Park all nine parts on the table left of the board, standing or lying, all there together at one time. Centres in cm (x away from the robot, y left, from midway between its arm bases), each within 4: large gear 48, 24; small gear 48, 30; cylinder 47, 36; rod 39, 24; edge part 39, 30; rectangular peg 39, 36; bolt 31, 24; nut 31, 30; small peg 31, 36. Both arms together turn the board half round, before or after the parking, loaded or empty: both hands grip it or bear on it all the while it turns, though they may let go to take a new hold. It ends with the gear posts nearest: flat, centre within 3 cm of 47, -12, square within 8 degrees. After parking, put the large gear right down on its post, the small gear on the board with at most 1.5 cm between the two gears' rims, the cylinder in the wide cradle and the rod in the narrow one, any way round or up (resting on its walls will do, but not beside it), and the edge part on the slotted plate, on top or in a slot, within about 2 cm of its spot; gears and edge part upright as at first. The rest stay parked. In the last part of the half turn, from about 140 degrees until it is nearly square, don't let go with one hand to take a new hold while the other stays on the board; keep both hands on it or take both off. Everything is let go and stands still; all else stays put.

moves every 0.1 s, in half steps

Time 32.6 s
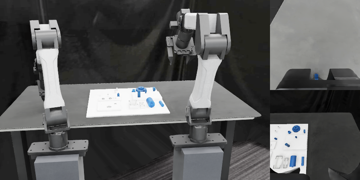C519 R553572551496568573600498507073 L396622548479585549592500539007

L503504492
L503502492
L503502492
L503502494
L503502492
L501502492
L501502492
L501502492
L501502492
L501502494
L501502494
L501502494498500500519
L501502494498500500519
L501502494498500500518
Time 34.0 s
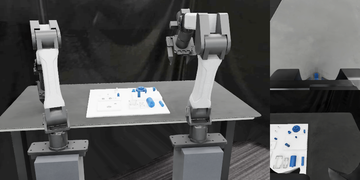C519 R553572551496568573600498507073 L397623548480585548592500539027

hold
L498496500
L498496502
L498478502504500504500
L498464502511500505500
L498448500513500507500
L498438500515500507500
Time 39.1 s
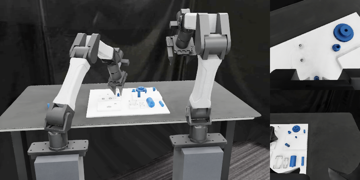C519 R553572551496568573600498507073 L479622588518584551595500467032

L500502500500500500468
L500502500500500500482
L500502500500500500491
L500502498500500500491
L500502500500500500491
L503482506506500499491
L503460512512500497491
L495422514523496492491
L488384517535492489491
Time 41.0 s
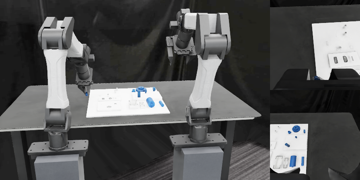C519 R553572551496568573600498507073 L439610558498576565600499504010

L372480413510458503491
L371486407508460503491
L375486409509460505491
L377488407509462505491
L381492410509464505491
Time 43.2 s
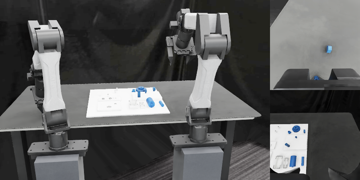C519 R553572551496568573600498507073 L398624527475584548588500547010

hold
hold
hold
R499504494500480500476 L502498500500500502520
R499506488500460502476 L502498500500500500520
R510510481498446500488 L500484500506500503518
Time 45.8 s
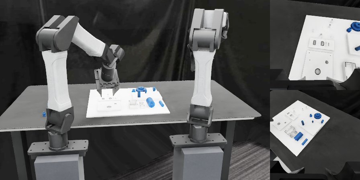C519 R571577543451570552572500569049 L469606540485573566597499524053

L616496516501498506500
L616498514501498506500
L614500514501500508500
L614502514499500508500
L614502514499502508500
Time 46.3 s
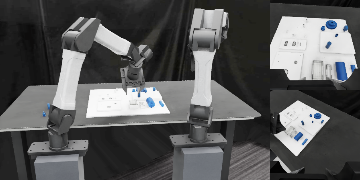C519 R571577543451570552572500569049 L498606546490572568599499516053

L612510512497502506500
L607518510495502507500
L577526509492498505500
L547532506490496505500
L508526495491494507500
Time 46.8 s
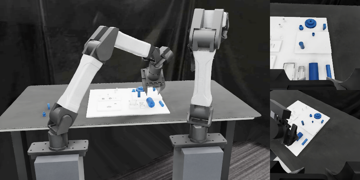C519 R571577543451570552572500569049 L523608551495573568599497510053

L493518491493494507500
L489512489494494505500
L491508491496494504500
L493508491496494504500
L493508491496494504500
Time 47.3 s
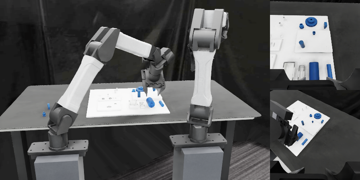C519 R571577543451570552572500569049 L522609550494574567599499511053

L493506495496496504500
L494506497
L494502499
L498500500
L498498504
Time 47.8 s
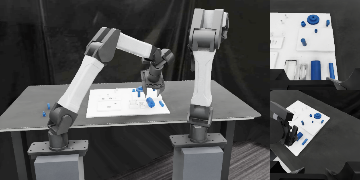C519 R571577543451570552572500569049 L521610549491575565599501512053

L500498504
L500498504
hold
hold
L501506512500502498500
L502512524496504498500
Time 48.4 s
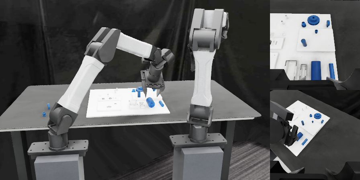C519 R571577543451570552572500569049 L521610550491575566599501513053

L503526536492504497500
L502536544489504495500
L498544524486504495500
L502548504483506493500
L511538489486508495500
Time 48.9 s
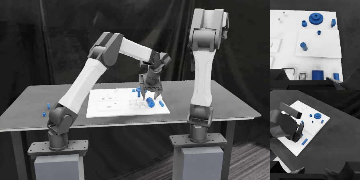C519 R571577543451570552572500569049 L519617556489578562599502516053

L513528487488508495500
L513518489491508495500
L513512491491506495500
L513508491493506495500
L511506491493506495500
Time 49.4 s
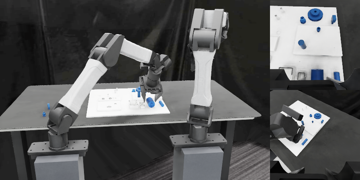C519 R571577543451570552572500569049 L520619556489579560599502515053

L511506491493506495500
L511506491493506495500
L509506493496506496500
L505504493
L502502498
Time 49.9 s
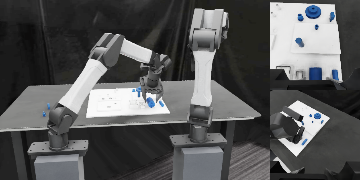C519 R571577543451570552572500569049 L521620555492581558599500513053

hold
hold
hold
hold
hold
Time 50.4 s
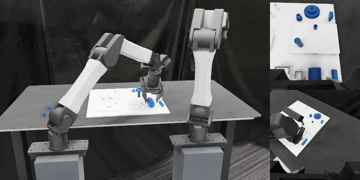C519 R571577543451570552572500569049 L521620555493581558599500512053

hold
hold
hold
L500496500500498500467
L500496500500498500467
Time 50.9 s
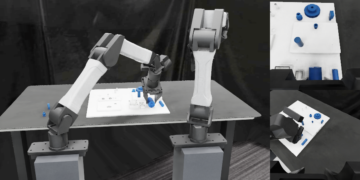C519 R571577543451570552572500569049 L521621555493581558599500512035

L500496500500498500481
L500496500500498500490
L500496500500498500491
L498496502500498500491
L499476508510498501490
L501454514518498500490
L498416522530498497490
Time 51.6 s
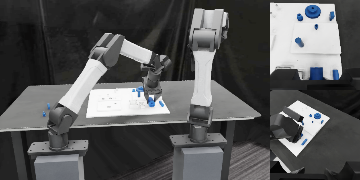C519 R571577543451570552572500569049 L520620555492580559599501513030

L495380529542498494490
L457382530537500491490
L423394535533500489490
L385428535524498494490
L359456543516496497490
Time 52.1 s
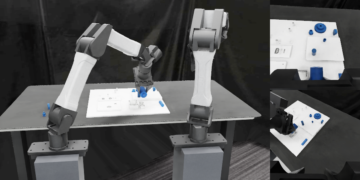C519 R571577543451570552572500569049 L507608557492572569599497514030

L351474542512496499490
L360476533510500499490
L372470530510504497490
L376464529512506495490
L374464529512506495490
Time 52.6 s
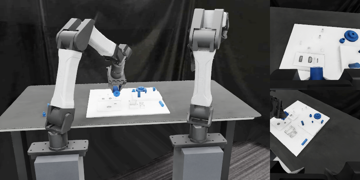C519 R571577543451570552572500569049 L474608562485572568598500521030

L370470528512506497490
L370474526510506499490
L370476524508508499490
L369480518506508499490
L369482512504508500490
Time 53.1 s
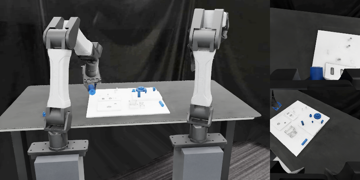C519 R571577543451570552572500569049 L447608565482572567596500526030

L368486508502508500490
L372488506500508500490
L372488508502508502490
L373486514504506502490
L371486522504506502490
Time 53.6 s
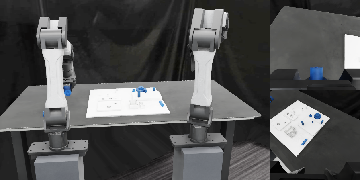C519 R571577543451570552572500569049 L414608564478575563595501532030

L369486534506504501490
L391518534498502498490
L416552524492502497490
L461574516485506493490
L489578507483506493490
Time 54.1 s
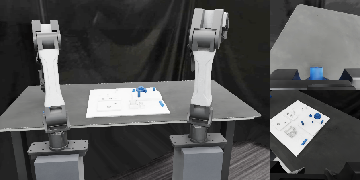C519 R571577543451570552572500569049 L393616567476578558593501537030

L503554510489508495490
L503530512496506496490
L501508514
L501498516
L501496516
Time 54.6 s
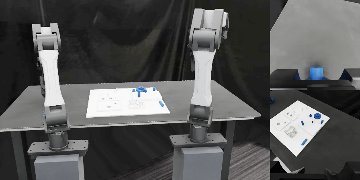C519 R571577543451570552572500569049 L393622567478581554593500536030

L501498514
L501498512
L501498512
L501500510
L501500506
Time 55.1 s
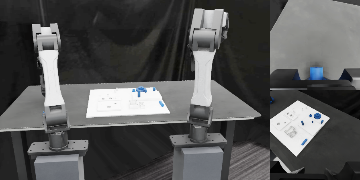C519 R571577543451570552572500569049 L393622568479581555594500535030

hold
hold
hold
hold
L500500500500500500521
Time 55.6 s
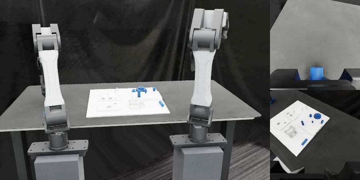C519 R571577543451570552572500569049 L394622568480581556594500534030

L500500498500500500521
L500500498500500500516
hold
hold
hold
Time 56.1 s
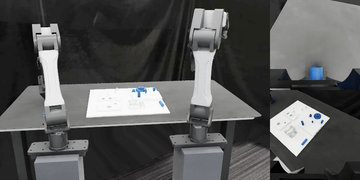C519 R571577543451570552572500569049 L394622568480581556594500534049

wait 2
L500482500502500502500
L500466500506500503500
L500448498511500505500
L500432498512498505500
L500414502519498508500
L502408504523496510500
L540416498527494510500
L576428495529494507500
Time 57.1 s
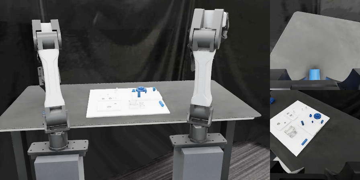C519 R571577543451570552572500569049 L396610570478573565594500533049

L615452488525494506484
L631464488522492504484
L631474482522490504494
L626478476520488502507
L620482471518486502500
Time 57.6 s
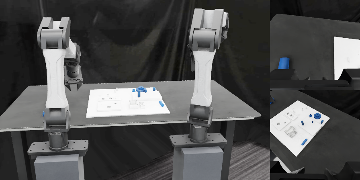C519 R571577543451570552572500569049 L425608567482568571597500525033

L616482467516484503500
L615484465516484503500
L613488464516484503500
L612486468518484502500
L610484470518484502500
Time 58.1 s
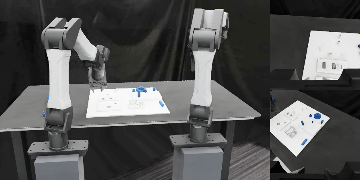C519 R571577543451570552572500569049 L455608561484565574598501520033

L610486474520484500500
L610490478518486500500
L613494484518486502500
L615492488516486503500
L615490486516488503500
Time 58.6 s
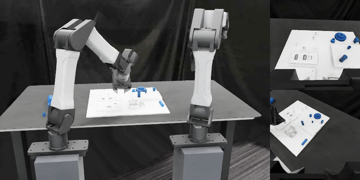C519 R571577543451570552572500569049 L484608555487558580599501516033

L613490484514488505500
L611494482514490505500
L609496480515490507500
L608500478513490507500
L610502478512492505500
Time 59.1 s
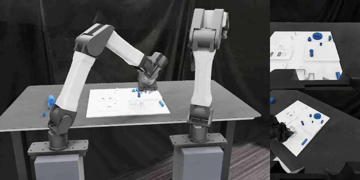C519 R571577543451570552572500569049 L517607551490551586599501511033

L607518480506494503500
L601536481502494502500
L563546490498492502500
L530548497496492502500
L498532498498490504500
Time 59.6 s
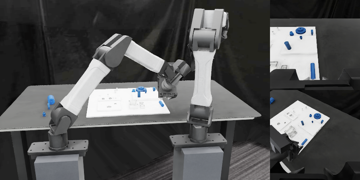C519 R571577543451570552572500569049 L537614548494551586600500507033

L488514503500490502500
L488500505502490500500
L490496505504492500500
L490496505504492500500
L488500505504492500500
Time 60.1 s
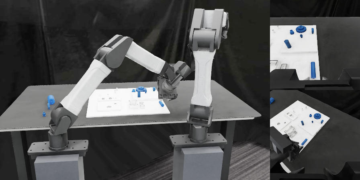C519 R571577543451570552572500569049 L537615548493552585600500509033

L488500505504492502500
L490500505502494502500
L492500503
L496502502
hold
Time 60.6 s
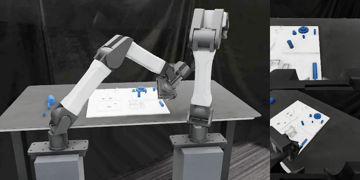C519 R571577543451570552572500569049 L536614548490550586599500511033

hold
hold
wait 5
L499506512496502500500
L498512522492502501500
L496518543490500501500
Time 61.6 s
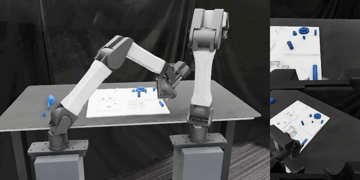C519 R571577543451570552572500569049 L535615551488550586599500514033

L493526553486500499500
L497536532484502499500
L503546506484506499500
L509544485486508501500
L514538477488510501500
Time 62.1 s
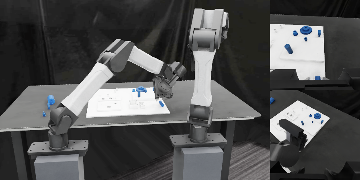C519 R571577543451570552572500569049 L532619559485554583598500518033

L514528477490510501500
L514520479492508499500
L514518479492508499500
L514518479492508499500
L514516479492508499500
L512516479492508501500
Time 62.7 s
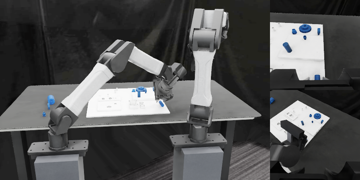C519 R571577543451570552572500569049 L533621559486555582599500517033

L510516481494506501500
L505514486494504501500
L499512492
L494510497
L492508499
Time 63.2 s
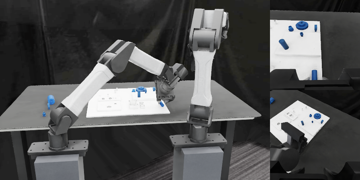C519 R571577543451570552572500569049 L535622557489558581599499514033

L492506501
L494504501
hold
hold
hold
L500498502502500500473
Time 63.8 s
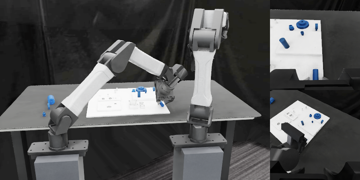C519 R571577543451570552572500569049 L534622556489558581599500514033

L500498502502500500473
L500498502502500500485
L500496502502500500494
L500496502502500500494
L500498502502500500494
L505474510510500499490
L509452515518500496490
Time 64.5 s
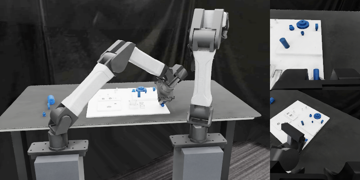C519 R571577543451570552572500569049 L534623556488557581599500514013

L506414518526500494490
L500376520531502491490
L461372516531504489490
L431370518531506485490
L401384521527506486490
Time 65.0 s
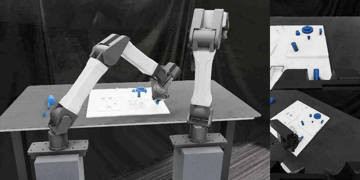C519 R571577543451570552572500569049 L525617554490551585599501511013

L388400532525504486490
L382416533521506486490
L386428524519508488490
L393432520519512490490
L397430519519514490490
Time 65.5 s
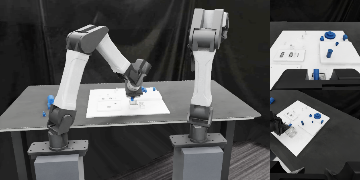C519 R571577543451570552572500569049 L497614555488549587599502513013

L397430519519516490490
L393432520519516490490
L393434520519516492490
L393438520520518494490
L393442518520520498490
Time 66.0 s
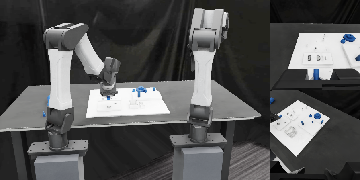C519 R571577543451570552572500569049 L466613554490548587599500511012

L393444516520520498490
L391446516520522500490
L391446516520522502490
L387456512514518503490
L386468506511516505490
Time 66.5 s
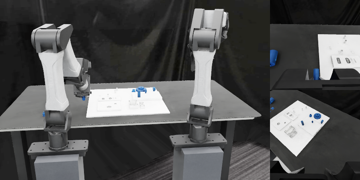C519 R571577543451570552572500569049 L436613553490547588599499512012

L412504504498512502490
L436536502488510501490
L474548506486510501490
L495554511484508501490
L502524518492508501490
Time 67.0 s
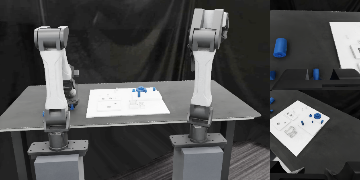C519 R571577543451570552572500569049 L425624550491558581599499512012

L498502526
L498496524
L498496520
L497496516
L497496514
